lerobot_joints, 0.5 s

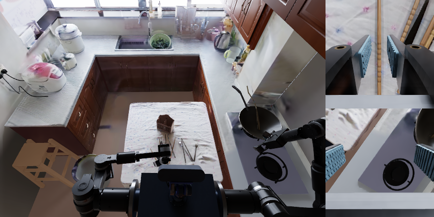R joints 53 -2 -109 101 123 -20, 304 -497 477, 32 0 -95, 61 -77 20, 84. L joints 26 85 -86 134 -93 69, 342 98 48, 30 16 -94, 48 -87 1, 21. Camera -127 60 1338, 62 1 -79, 1 -100 0
{"right_j1.pos": 52.7, "right_j2.pos": -1.8, "right_j3.pos": -108.6, "right_j4.pos": 101.0, "right_j5.pos": 122.5, "right_j6.pos": -19.8, "right_grip.pos": 100, "left_j1.pos": 25.7, "left_j2.pos": 84.8, "left_j3.pos": -85.8, "left_j4.pos": 134.4, "left_j5.pos": -92.7, "left_j6.pos": 69.1, "left_grip.pos": 25}

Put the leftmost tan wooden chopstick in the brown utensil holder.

{"right_j1.pos": 52.7, "right_j2.pos": -1.8, "right_j3.pos": -108.6, "right_j4.pos": 101.0, "right_j5.pos": 122.5, "right_j6.pos": -19.8, "right_grip.pos": 100, "left_j1.pos": 29.4, "left_j2.pos": 86.9, "left_j3.pos": -83.7, "left_j4.pos": 138.1, "left_j5.pos": -92.8, "left_j6.pos": 68.9, "left_grip.pos": 25}
